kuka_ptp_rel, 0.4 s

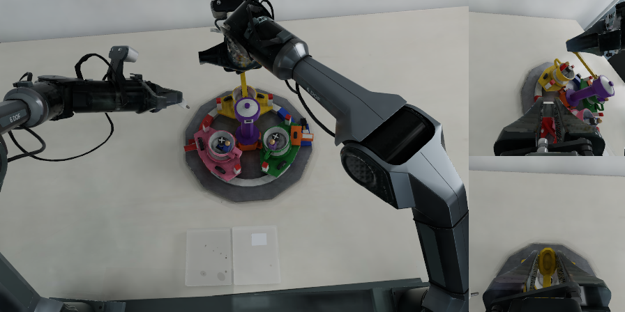R joints 37 133 -121 -18 61 40, 486 -13 143, 49 3 -87, 6 -100 0, 26. L joints 6 117 -65 -80 53 86, 421 130 125, 34 -77 -54, -58 -62 52, 16. Camera 2 0 695, 43 2 -90, -4 -100 -4

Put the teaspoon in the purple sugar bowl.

R: PTP_REL {A1 0.46, A2 -1.97, A3 3.78, A4 -0.66, A5 -1.63, A6 1.53}
R: GRIP(0.0)
L: GRIP(0.0)
